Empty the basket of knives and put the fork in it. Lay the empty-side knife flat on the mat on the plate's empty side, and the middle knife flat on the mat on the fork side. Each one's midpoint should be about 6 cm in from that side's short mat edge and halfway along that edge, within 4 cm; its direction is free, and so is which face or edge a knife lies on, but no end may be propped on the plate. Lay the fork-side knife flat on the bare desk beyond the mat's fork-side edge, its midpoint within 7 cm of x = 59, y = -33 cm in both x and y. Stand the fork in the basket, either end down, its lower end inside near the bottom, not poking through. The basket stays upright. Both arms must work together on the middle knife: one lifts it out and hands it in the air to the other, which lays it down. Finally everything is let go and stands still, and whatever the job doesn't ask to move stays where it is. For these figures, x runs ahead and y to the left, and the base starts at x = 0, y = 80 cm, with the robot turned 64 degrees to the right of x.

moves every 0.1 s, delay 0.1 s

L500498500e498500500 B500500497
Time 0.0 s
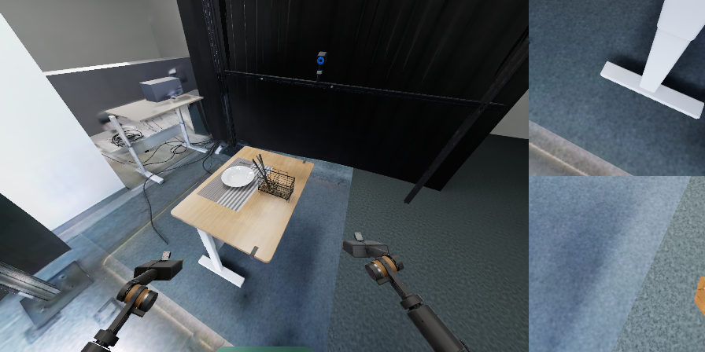C540 R605699361501576565600499500073e612647236 L393707343497575566600504501072e390648217 E500540

L498491501501501498500e491499499
L495483502502501495500e482497498
L494475501502502493500e474495497
L496468500503504492500e468493496
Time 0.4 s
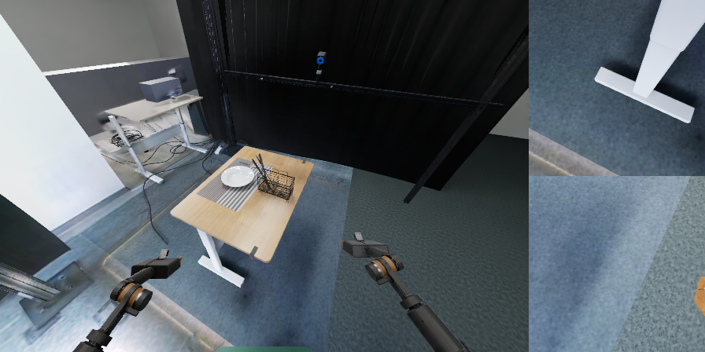C540 R605699361501576565600499500073e612647236 L392702343502574567600497500072e385647217 E500540

L500460500504506491500e463490496
L507455497503508490500e460488497
L513452493503510489500e460485497
L520451489503511489500e461483497
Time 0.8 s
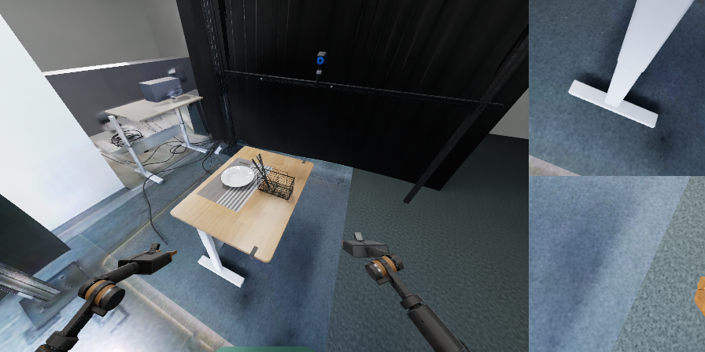C540 R605699361501576565600499500073e612647236 L395682342523568570597479488072e368642215 E500540

L525451484502513490500e462482499
L528454480501514491500e466482501
L527459479500513492500e470483502
L525466480500511494500e476485502
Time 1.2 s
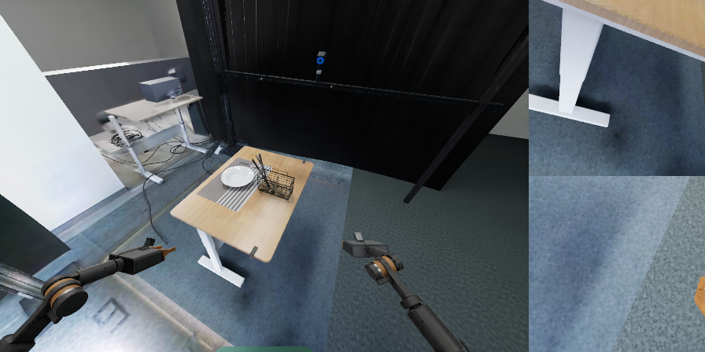C540 R605699361501576565600499500073e612647236 L405664335544562565590467472072e355636214 E500540

L519475483500509496500e482488501
L511486488500506498500e489493501
L504495495e496497500
hold
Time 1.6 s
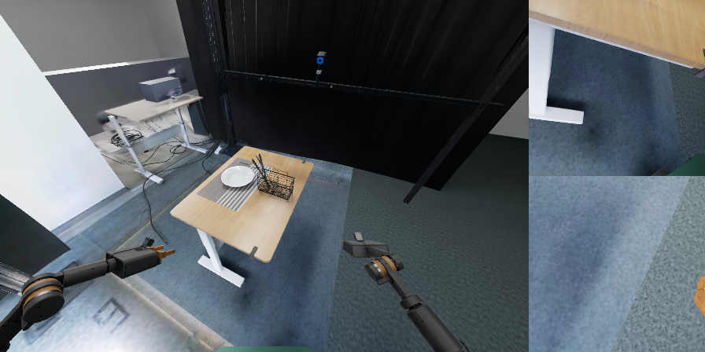C540 R605699361501576565600499500073e612647236 L412655329554559560584462462072e348632215 E500540

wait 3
R496494503e500500503
R482477512501499502500e500498513
R464455522503497505500e501496524
R450436525503495506500e501493535
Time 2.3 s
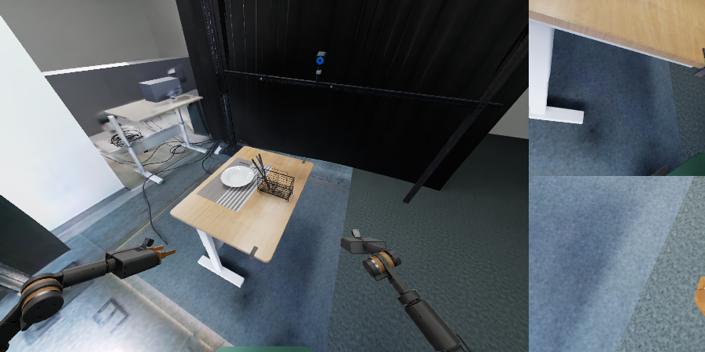C540 R597690365497575566600502502073e612645243 L412655329554559560584462462072e348631215 E500540

R439423521503493505500e501489543
R433417513503491504500e501485547
R432418500502489502500e500481549
R438423488501488500500e500478547
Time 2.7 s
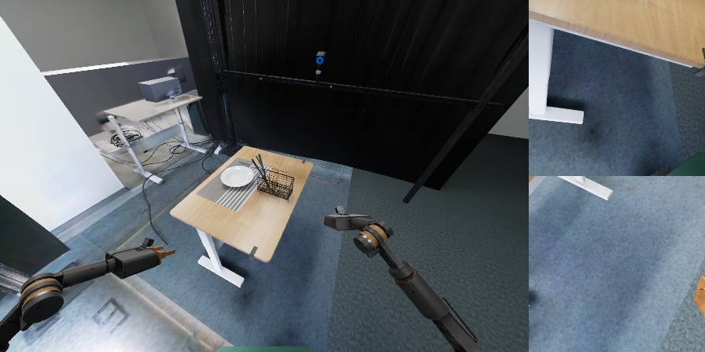C540 R572660370485573567599508513073e612641259 L412655329554559560584462462072e348631214 E500540

R447433479501488498500e500476544
R458446474501490495500e500476538
R470458474501492494500e499478532
R480471478501493495500e500483522
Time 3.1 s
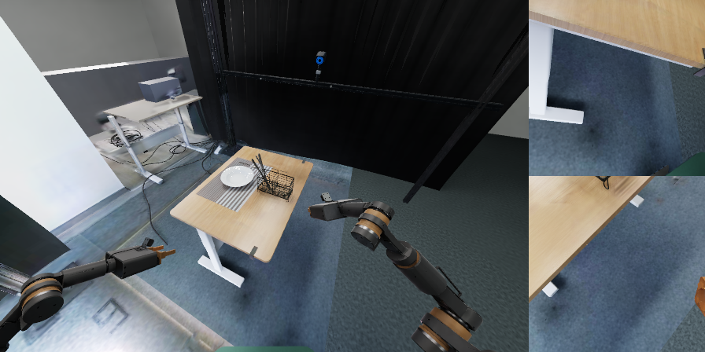C540 R550632359478574563595503530073e612631277 L412655329554559560584462462072e348631214 E500540

R490484487501496497500e500490512
R497494496e500496504
hold
hold
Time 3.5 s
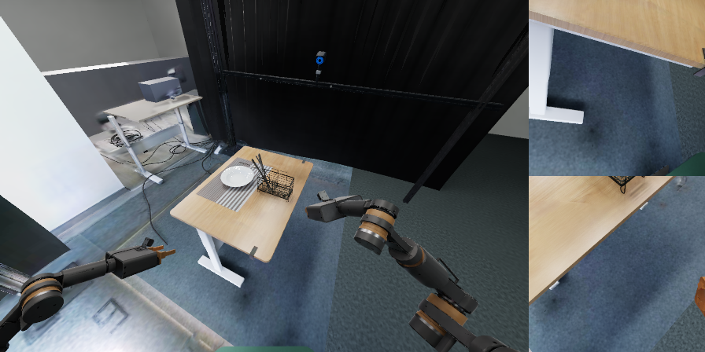C540 R547628356478574563594500533073e611627282 L412655329554559560584462462072e348631215 E500540

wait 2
B504497503
B507493507
B511490510
B513488511
B514487511
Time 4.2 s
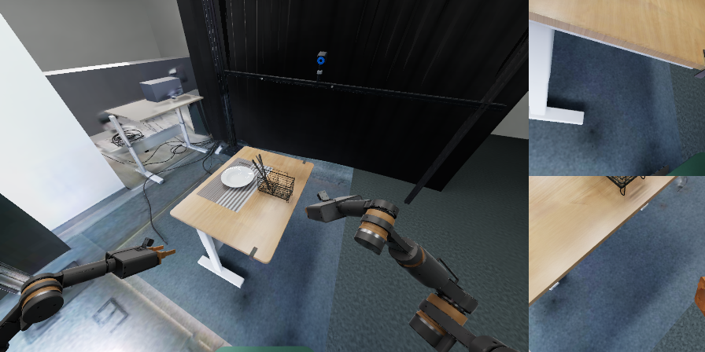C540 R547628357478574563594500534073e612627283 L412655329553559560585462463072e349631215 E500540

B515487511
B515487512
B515487512
B514487512
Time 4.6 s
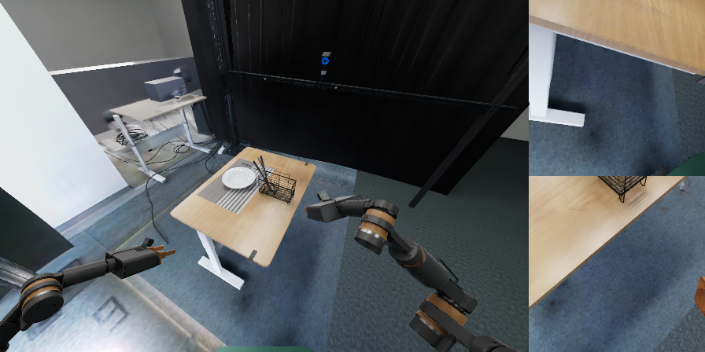C539 R548624352479574564595500531073e611624276 L412651328555559559583462460072e346628215 E500540

B514487512
B514487512
B514487512
B514487512
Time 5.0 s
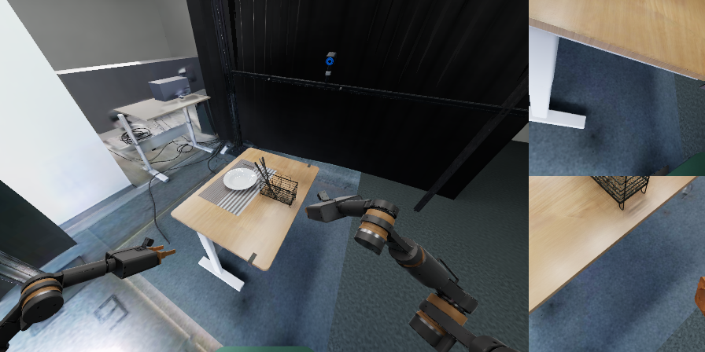C539 R548622355478574563595500533073e611622281 L412649329554559560584462462072e348626215 E500540

B514487512
B514487512
B515487512
B515487512
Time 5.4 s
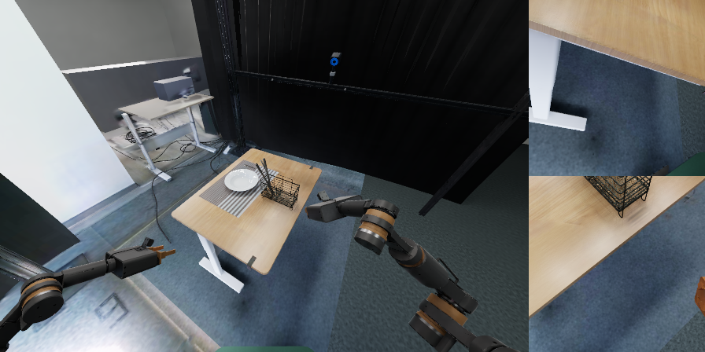C540 R549627356477574563594500535073e614627283 L414654326553559561585462464072e352631211 E500540

B515487512
B514487511
B514487512
B514487512
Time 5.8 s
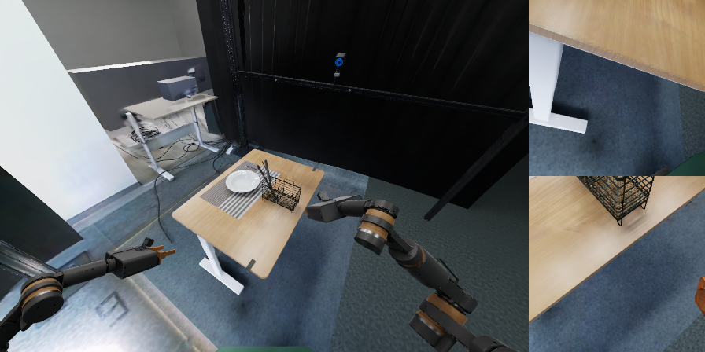C541 R548626352479574563595500531073e611626277 L412653328555559559584462460072e346630214 E500540

B514487512
B514487512
B514487512
B514487512
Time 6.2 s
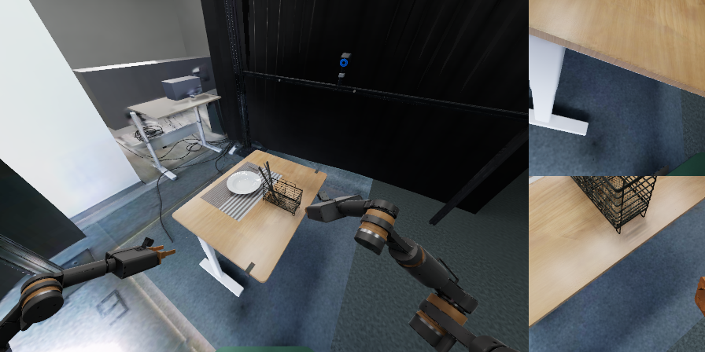C540 R548628354477574563594500534073e613627280 L413654326553559560585462463072e350631211 E500540

B514487512
B515487512
B515487512
B515487512
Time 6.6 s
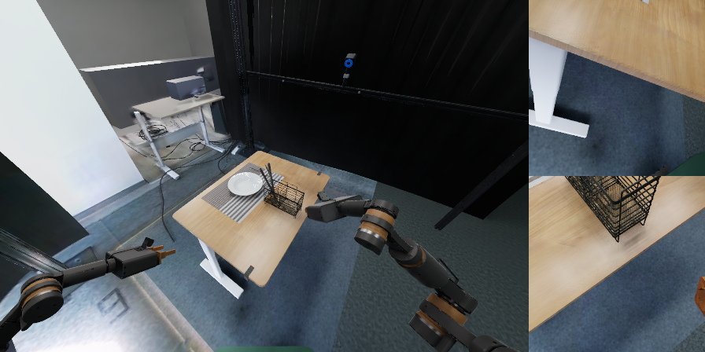C540 R548627355478574563594500533073e612627281 L412654328554559560584462462072e349631213 E500540

B514487512
B514487512
B514487512
B514487511
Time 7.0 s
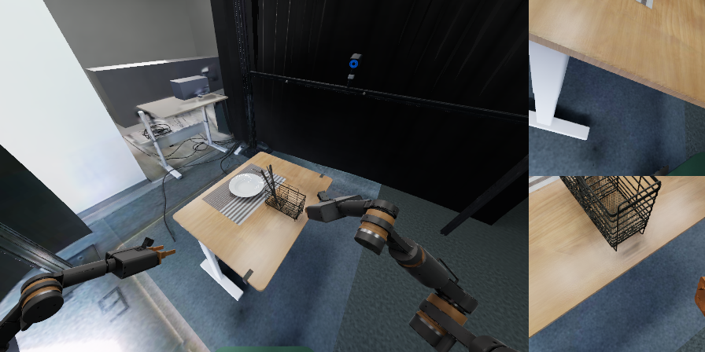C540 R548625356478574563594500533073e612625282 L412652329554559560584462462072e348629215 E500540

B514487511
B514487512
B514487512
B514487512
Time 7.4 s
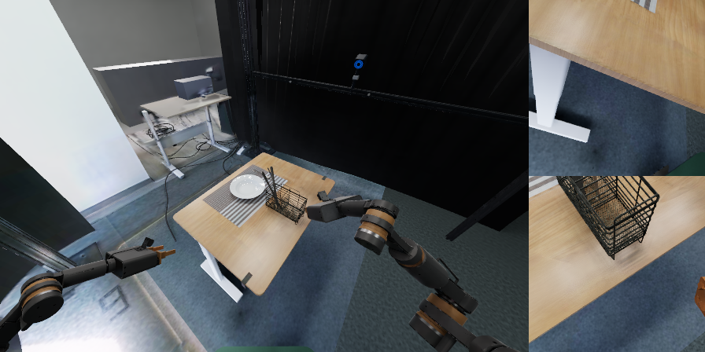C540 R545623359478574563594500533073e609623285 L409650333554559560584462462072e345627218 E500540

B514487512
B514487512
B514487512
B514487512
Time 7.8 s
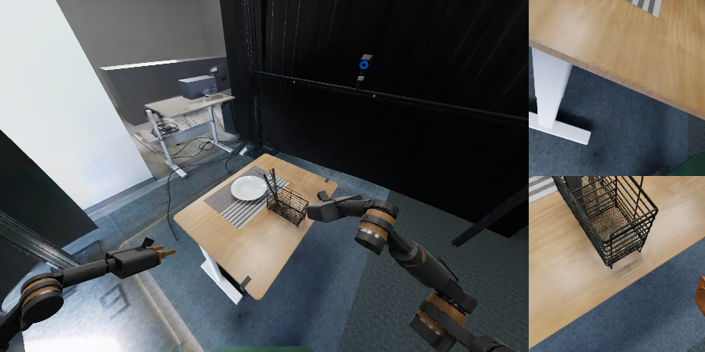C540 R547626353478574563594500533073e611626279 L412653326554559560584462462072e348630211 E500540

B515487512
B515487512
B515487512
B514487512
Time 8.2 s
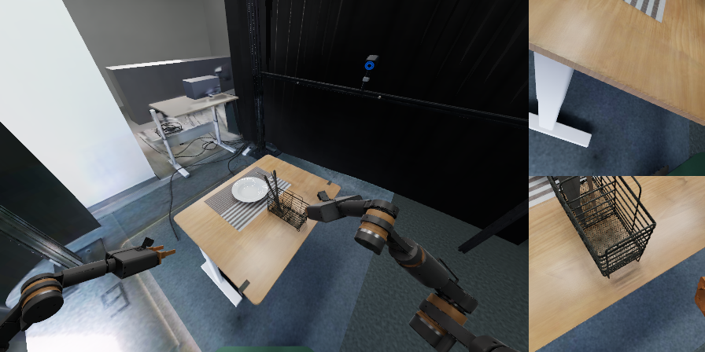C540 R550626355478574563594500533073e614626281 L415653328554559560584462462072e351630213 E500540

B514487512
B514487512
B514487512
B514487512
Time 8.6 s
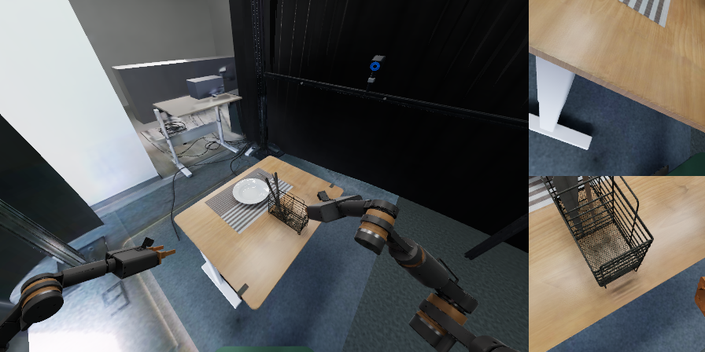C539 R547625357478574563594500534073e611625284 L411652330553559560585462462072e348629215 E500540

B514487512
B514487512
B514487512
B514487512
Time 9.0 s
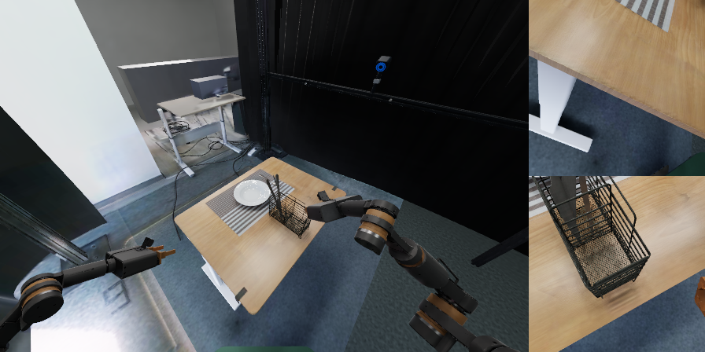C540 R545624359477574563594500534073e609623285 L409651331553559560585462463072e346627216 E500540

B514487512
B514487512
B514487512
B514487512
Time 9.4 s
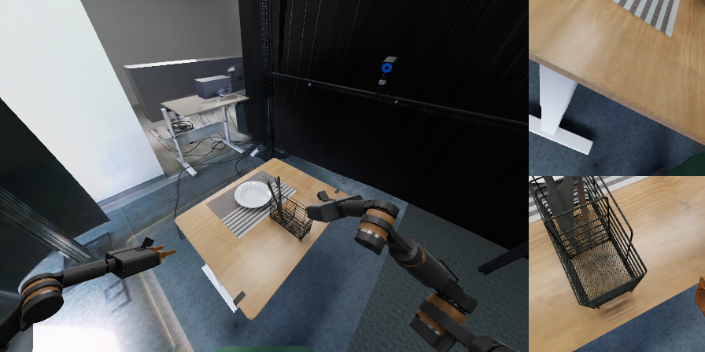C539 R543624356477574563594500534073e607623283 L407651328553559560585462463072e345628214 E500540

B514487512
B514487511
B514487512
B514487512
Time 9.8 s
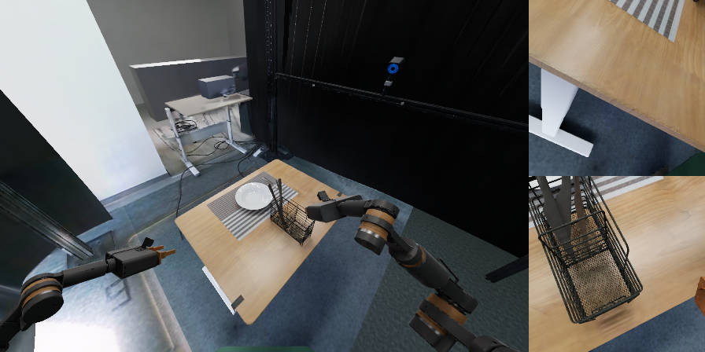C540 R544629360478574563594500533073e608629286 L409656333554559560584462462072e345633219 E500540

B514487512
B514487512
B514487512
B514487512
